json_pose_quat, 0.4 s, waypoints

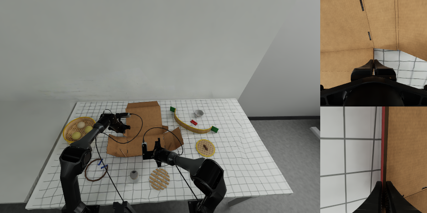R 297 -73 57, 44 6 -90, 89 9 44, 3. L 452 151 83, 22 -20 -95, 11 98 -18, 2. Camera -94 -61 910, 68 -4 -73, -4 -100 2
{"right": {"position": [0.297, -0.073, 0.057], "rotation": [0.147, 0.654, 0.722, 0.172], "gripper": 0.003}, "left": {"position": [0.452, 0.151, 0.083], "rotation": [0.116, 0.043, 0.988, -0.097], "gripper": 0.002}}

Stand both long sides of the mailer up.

{"right": {"position": [0.299, -0.077, 0.057], "rotation": [0.029, 0.683, 0.730, 0.030], "gripper": 0.000}, "left": {"position": [0.431, 0.144, 0.080], "rotation": [0.183, 0.037, 0.980, -0.064], "gripper": 0.000}}
